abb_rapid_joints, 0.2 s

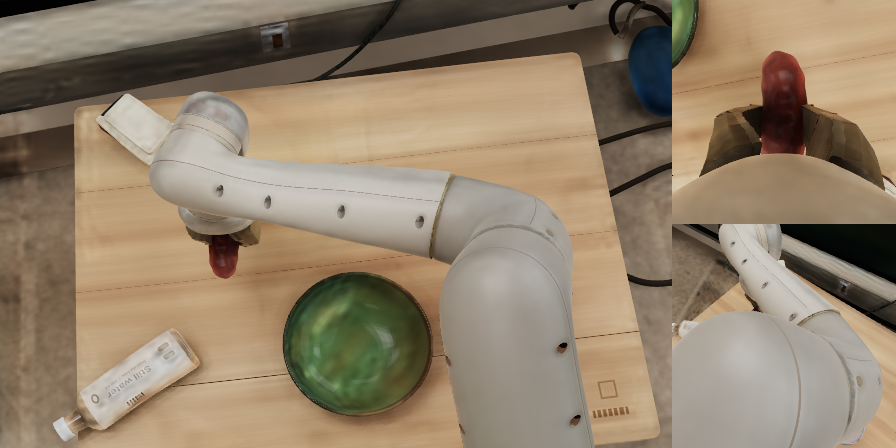R joints 8 55 62 68 -45 81 -103, 603 149 123, -1 3 -100, 19 98 3, 47. Camera 154 54 1334, 34 -4 -94, -12 -99 0
MoveAbsJ [8.3,55.3,62.1,67.5,-45.0,81.4,-103.3], vmax, fine, tool0;
g_MoveTo 47.4;

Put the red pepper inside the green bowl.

MoveAbsJ [2.1,53.3,64.3,75.7,-45.5,78.1,-97.4], vmax, fine, tool0;
g_MoveTo 5.3;
